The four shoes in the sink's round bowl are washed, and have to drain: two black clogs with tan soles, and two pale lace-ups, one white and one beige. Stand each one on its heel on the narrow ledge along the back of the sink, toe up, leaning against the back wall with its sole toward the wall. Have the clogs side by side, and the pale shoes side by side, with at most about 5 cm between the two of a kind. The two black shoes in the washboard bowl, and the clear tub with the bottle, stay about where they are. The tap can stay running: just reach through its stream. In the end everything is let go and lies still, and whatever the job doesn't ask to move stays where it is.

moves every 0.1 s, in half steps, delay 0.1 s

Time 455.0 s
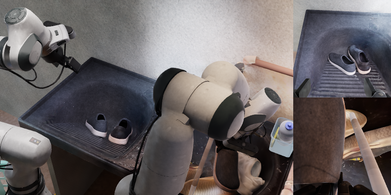C541 R574770488466593515407465511009e530638406 L430705530524586544589499454089e377659386

R501354496
R502392493
R504436492493502498491
R505480490493502498491
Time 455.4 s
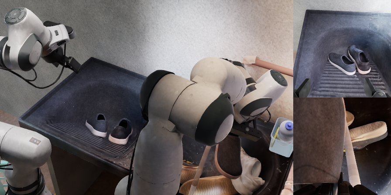C541 R573751489467593518407465511009e524634400 L430705530524586544589499454089e377659386

R505506492491500499491
R505514492492500501491
R505514492492500501491
R507512495494500500491
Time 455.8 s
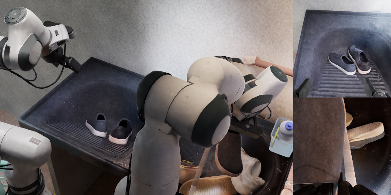C541 R573751488467593516407465511009e523634399 L430705530524586544589499454089e377659386

R506506500
R506502504
R505496507
R504494505
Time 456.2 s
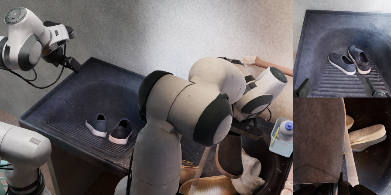C541 R574752488467593514407465512009e523634400 L430705530524586544589499454089e377659386

R501496504
hold
hold
hold
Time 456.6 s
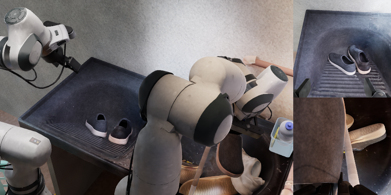C541 R574752488467593514407465512009e523634400 L430705530524586544589499454089e377659386

hold
R480484514508490493491 L465494509
R460468530517478487491 L432486517498502501500
R436448547526466478491 L389478528
R421432557534458471491 L361468534497502503500
R409428559539454467491 L350462534496504506500
